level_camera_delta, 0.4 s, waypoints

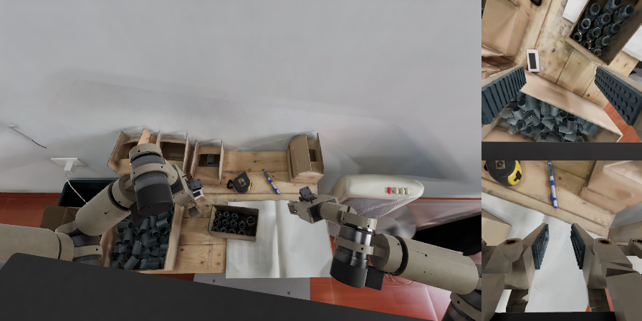R 155 709 228, -15 90 41, 94 0 35, 26. L -166 679 225, 8 100 4, 42 1 -91, 75. Base. Head 8 62. Camera 831, -3 88 47, 100 3 0

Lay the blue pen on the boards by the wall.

R503495493499501500501 L500500500500500500501 B500500500
